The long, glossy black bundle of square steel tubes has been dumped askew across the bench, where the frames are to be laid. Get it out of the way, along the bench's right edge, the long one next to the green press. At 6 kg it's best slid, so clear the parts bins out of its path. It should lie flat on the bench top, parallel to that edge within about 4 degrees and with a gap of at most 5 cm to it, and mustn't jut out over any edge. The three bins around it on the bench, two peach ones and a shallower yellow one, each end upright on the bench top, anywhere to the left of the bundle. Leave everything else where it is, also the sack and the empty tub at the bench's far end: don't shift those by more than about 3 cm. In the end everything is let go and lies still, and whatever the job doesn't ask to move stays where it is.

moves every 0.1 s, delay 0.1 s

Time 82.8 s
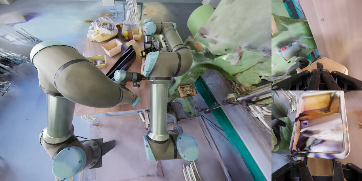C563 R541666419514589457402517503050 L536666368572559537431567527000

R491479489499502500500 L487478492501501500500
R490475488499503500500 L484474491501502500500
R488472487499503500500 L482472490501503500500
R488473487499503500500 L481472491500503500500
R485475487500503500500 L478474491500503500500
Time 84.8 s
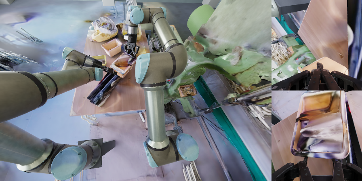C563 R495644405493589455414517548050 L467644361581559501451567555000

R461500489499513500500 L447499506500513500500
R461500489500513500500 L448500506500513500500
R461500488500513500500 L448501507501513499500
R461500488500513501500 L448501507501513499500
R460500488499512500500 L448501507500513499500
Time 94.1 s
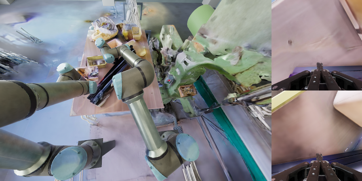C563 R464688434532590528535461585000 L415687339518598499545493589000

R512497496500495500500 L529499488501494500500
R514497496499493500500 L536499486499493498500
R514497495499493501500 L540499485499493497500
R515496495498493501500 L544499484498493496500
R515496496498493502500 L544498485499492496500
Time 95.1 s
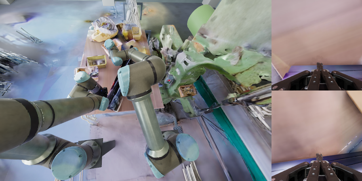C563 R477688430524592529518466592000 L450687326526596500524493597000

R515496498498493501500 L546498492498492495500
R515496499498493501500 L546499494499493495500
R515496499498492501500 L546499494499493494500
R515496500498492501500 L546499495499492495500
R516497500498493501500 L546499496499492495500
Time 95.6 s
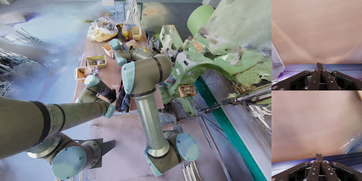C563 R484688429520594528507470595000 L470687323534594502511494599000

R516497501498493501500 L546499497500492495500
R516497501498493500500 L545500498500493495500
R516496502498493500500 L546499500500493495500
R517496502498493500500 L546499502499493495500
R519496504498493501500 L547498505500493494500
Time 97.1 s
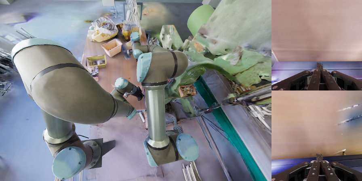C563 R517687440513598518487484598000 L528687334556582510487496599000

R516499509499501500500 L516498509500500496500
R508500504 L507498504
R504500502 L504498503
L501498501
L501499501
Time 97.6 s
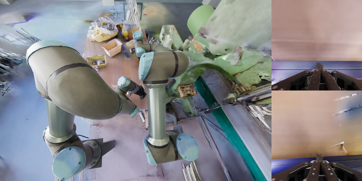C563 R522687443513598516488485598000 L533686337560580510487497599000

hold
hold
L501498501
L501498501
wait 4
L496496495498498499500
L490494490496496498500
L485491477490489496500
L483491468486484495500
L491492453479477493500
L500494446476474492500
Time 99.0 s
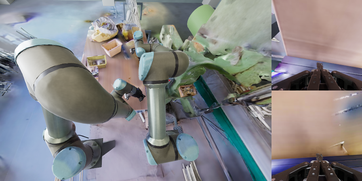C563 R522687443513598516488485598000 L529683328563578509473512595000

L506496441472470491500
L506496443472470491500
L507498444472469491500
L508498446472469491500
L517500455472469491500
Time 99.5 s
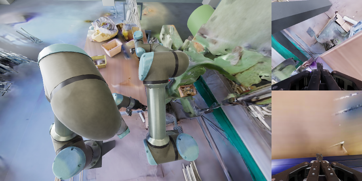C563 R522687443513598516488485598000 L531681303570571508440553560000

L524501465471470490500
L536503483475473491500
L541504495478476493500
L540503505484482495500
L531504506488487496500
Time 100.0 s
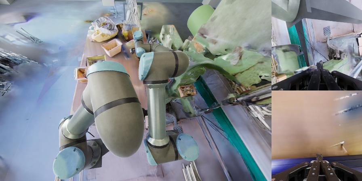C563 R522687443513598516488485598000 L546681292576564512435576505000

L517503509494494498500
L508503510498497500500
L500502511
L499500510
L498500511
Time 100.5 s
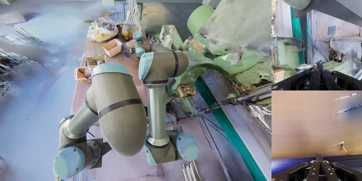C563 R522687443513598516488485598000 L552682296576564514437577494000

L499500511
L498500516
L497500519
L497500520
L497500519
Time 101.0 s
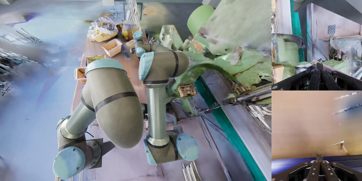C563 R522687443513598516488485598000 L552682302576564513437577494000

L497499520
L497499520
L497499518
L498500515
L498500509
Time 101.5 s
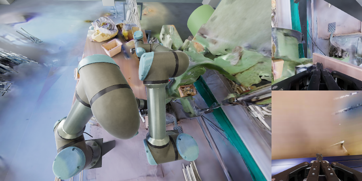C563 R522687443513598516488485598000 L551682309576564513437577494000

L499500505
L498501502
L499501501
L499501501
L499501501
L499501501
L499501501
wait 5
R494495499 L493496496
R488490497 L488492490
R478471494500500500540 L466481486500500500540
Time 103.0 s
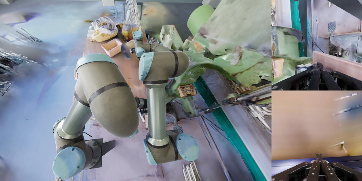C563 R521687442513598516488486598000 L550681310576564514437577494000

R473453492500500500540 L450475486500500500540
R473439490500500500540 L435470489500500500540
R478437490501500500540 L434472492500500500540
R486451493501500500540 L449479495500501500540
R490465496501500500540 L465486497500501500540
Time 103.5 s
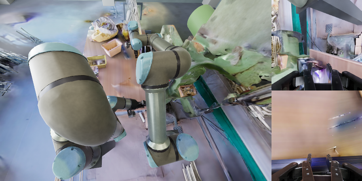C563 R510666438513598515488486598045 L526670305576563514437577494043

R496484498500500500536 L486494498500500500538
R498491499501500500524 L493498499500500500526
R500497501501500499511 L499501499499500500514
R500497501
R500496501
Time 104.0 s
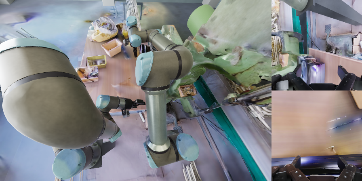C563 R508661437513598516488486598087 L520667305576563514437577494087

hold
hold
hold
hold
hold
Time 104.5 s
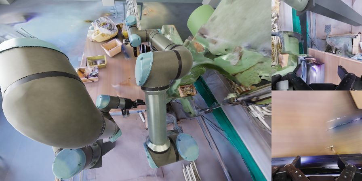C563 R508660437514598516488486598087 L520667305576563513437577494087

hold
hold
hold
hold
hold
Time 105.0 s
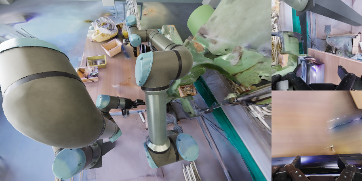C563 R508660437514598516488485598087 L520667305576563513437577494087

hold
hold
hold
hold
hold
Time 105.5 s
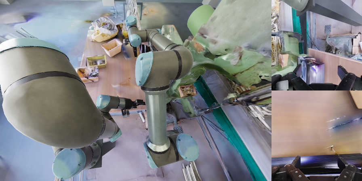C563 R508660437514598516488485598087 L520667305576563513437577494087

done
